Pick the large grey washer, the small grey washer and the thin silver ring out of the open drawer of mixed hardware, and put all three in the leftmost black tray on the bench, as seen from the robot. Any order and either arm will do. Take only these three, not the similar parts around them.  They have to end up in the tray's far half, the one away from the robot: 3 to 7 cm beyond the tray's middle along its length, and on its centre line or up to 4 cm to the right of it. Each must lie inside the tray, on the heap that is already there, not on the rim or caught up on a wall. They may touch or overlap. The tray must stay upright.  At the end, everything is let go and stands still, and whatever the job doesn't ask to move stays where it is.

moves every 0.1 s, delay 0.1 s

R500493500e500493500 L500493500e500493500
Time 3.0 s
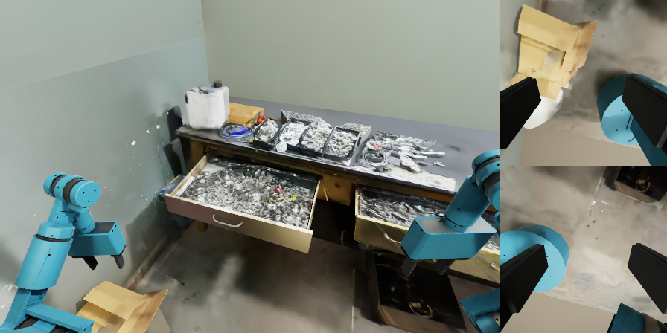C536 R604639330501600498600499503072e637621302 L396666352501600498600499502073e389639298 E500536

R501487500e501487499 L503485500e501486501
R502484500e500483496 L503482501e501480499
R502482499e500481496 L503480500e501478498
R501482499e500482498 L503480500e501480500
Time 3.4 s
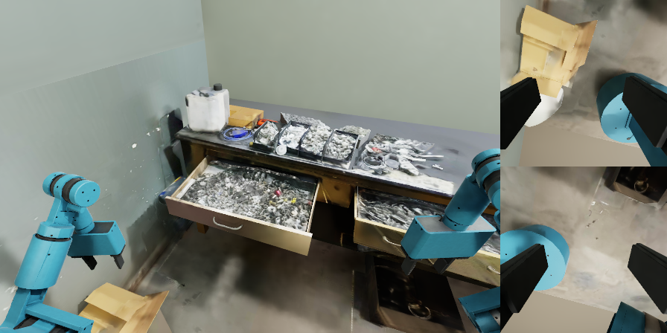C536 R605636331501600498600499503072e638619304 L397663352501600498600499502073e390637299 E500536

R502482500e501482499 L503480501e501481501
R502483501e500482497 L503482501e501480499
R501483499e500482496 L503480500e501479498
R501483499e501482498 L503480500e501480500
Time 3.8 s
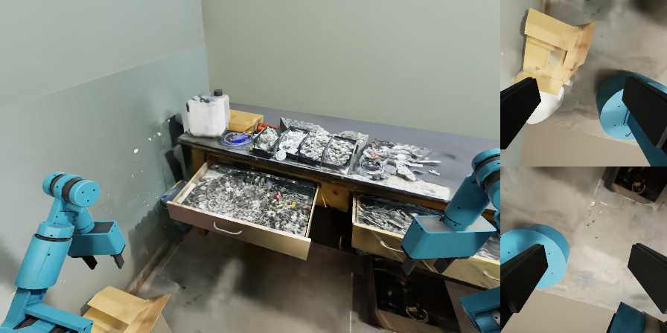C535 R603632331501600498600499504072e637615304 L395659352501600498600499503073e389633299 E500536

R502483501e500482496 L503482500e502480498
R502482500e500481496 L503480501e502478498
R502482499e500482497 L504480501e501479499
R501482499e501482498 L504480500e501481500
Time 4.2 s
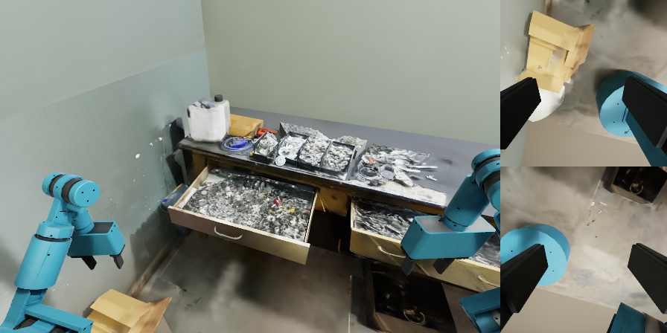C535 R604634331501600499600499504072e638617303 L396661351501600498600499503073e390635297 E500536

R501483499e501482499 L503481500e501482501
R502483500e500483497 L503482501e501481498
R502482500e500482496 L503480500e501478499
R501483500e501482498 L503480500e501480500
